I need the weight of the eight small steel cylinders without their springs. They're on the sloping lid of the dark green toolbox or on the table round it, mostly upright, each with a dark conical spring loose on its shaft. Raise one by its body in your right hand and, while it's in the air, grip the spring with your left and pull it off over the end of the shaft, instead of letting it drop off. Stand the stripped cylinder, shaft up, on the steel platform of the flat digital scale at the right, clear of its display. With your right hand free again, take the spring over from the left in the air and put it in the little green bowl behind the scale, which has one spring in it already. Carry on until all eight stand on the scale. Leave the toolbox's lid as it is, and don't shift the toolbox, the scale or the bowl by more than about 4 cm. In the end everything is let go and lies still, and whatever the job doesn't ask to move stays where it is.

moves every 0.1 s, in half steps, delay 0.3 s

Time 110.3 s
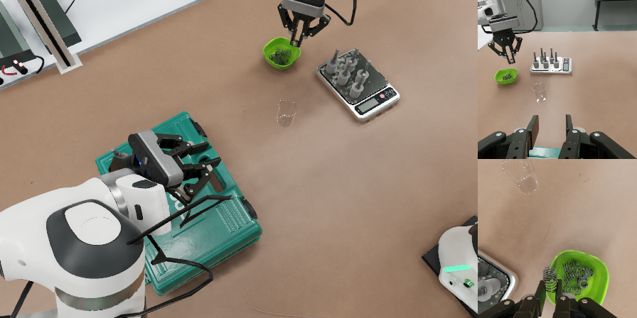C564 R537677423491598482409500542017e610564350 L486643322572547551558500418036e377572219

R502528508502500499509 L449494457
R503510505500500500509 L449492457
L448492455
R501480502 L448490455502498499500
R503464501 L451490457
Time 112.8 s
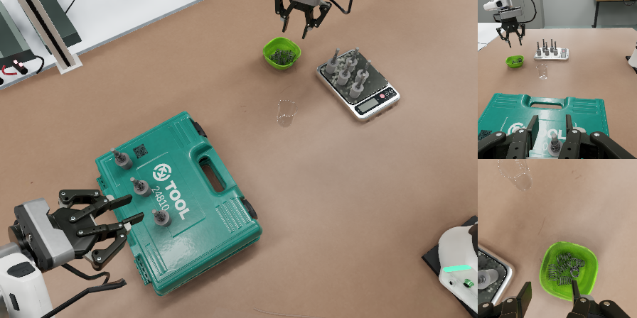C564 R535672426491598480410501544052e609566351 L456640297572547552559500419036e349568191

R485502488498500505500e502498499
R441508454494502514500e501498497
R386512408487504527500e498496496
R344510362481508537500e498496496
R322498326474512542500e500494496
R324480300470518542500e502492495
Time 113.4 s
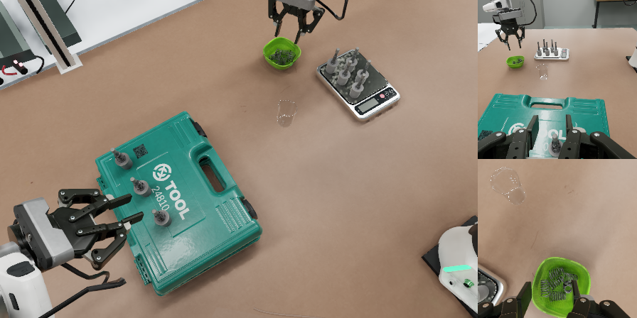C564 R523673416481595475411494545052e609565351 L456640297572547552559500419036e349568191

R338460284465522538500e503490492
R366448276463526532500e505488493
R401446283463528524500e507488492
R438448298467528515500e510488493
R470456318471524506500e510488493
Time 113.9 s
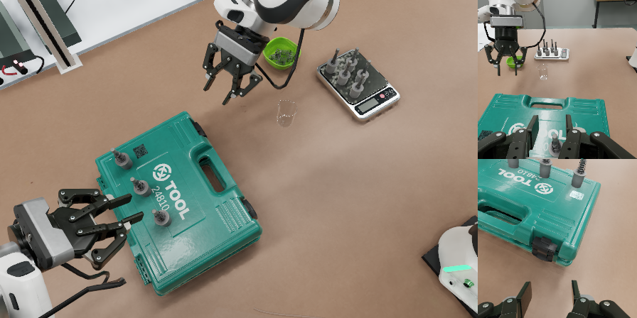C564 R478666361445571456425482564052e608563349 L456640297572547552559500419036e349568191

R495466345476522501500e512488494
R513478381481518498500e512492496
R518486417489512496500e511494499
R513492455494506496500e507498501
R504496487e504502503
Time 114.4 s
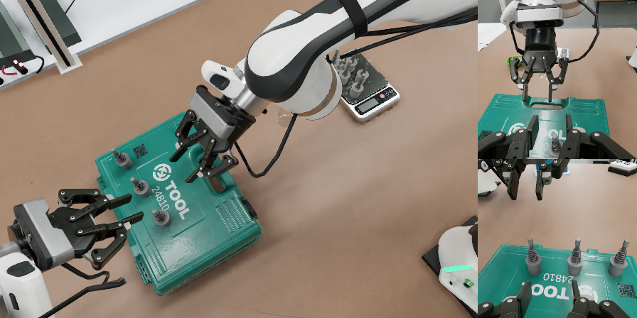C564 R471656315432557453442498581052e609560346 L456640297572547552559500419036e349568191

hold
R497496504
R497496499
hold
hold
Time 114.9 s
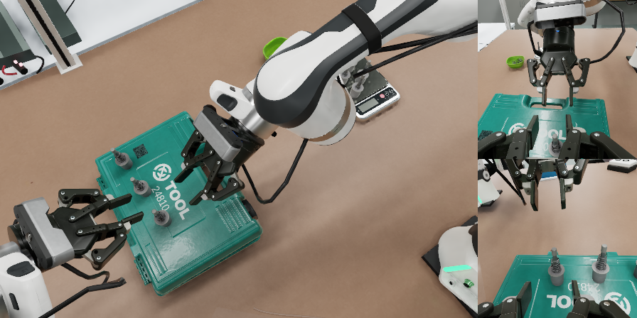C564 R473655309432557453444501583052e610559346 L456640297572547552559500419036e349568191

hold
hold
hold
R487520491
R474538484
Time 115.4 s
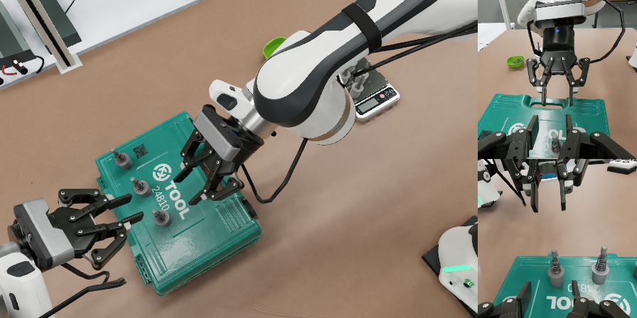C564 R472655309432556453444501583052e608561347 L456640297572547552559500419036e349568191

R461556477
R460554478
R464546482
R468544485
R476532488
R482524491
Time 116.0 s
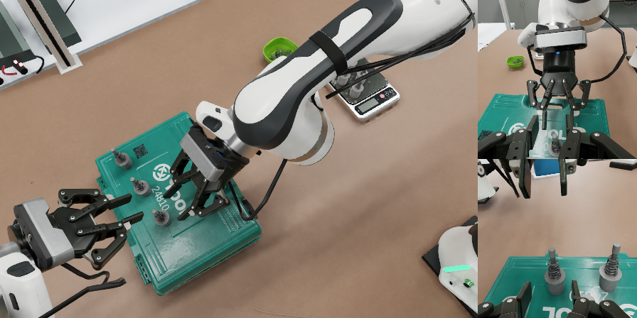C564 R464666303432556453444502583052e599569350 L456640297572547552559500419036e349568191

R489512496503502501460
R493510499500500500460
R495506498500500500460
R496502502500500500461
R498494501502500499471
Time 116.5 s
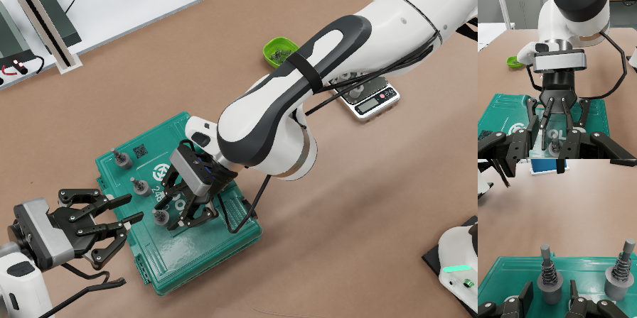C564 R461672301431556454445501583039e593574351 L456640297572547552559500419036e349568191

R500488500502500499474
R499474498500500500474
R501466497499498503474
R503448501495496507490
R505434502493494513490
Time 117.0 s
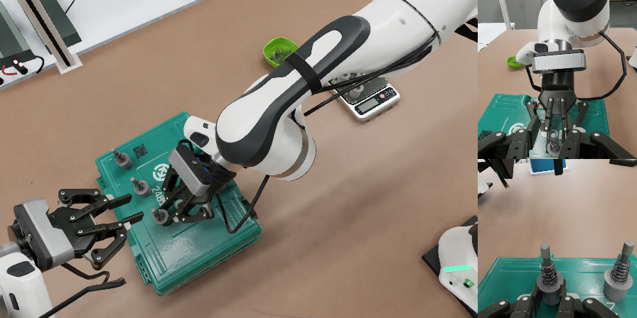C564 R460670301431556454445501583026e594574351 L456640297572547552559500419036e349568191

R505436502493496513490
R504450498494496510490
R499476494496498505490
R498492496
hold
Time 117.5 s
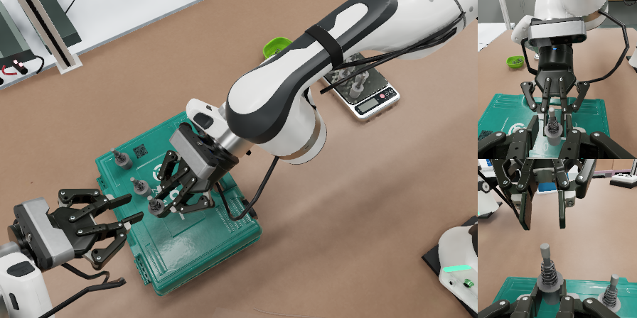C564 R460657301428548450442500582026e600572352 L456640297572547552559500419036e349568191

hold
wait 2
L511508508
L522516516501500497500
L529522521
L524522521
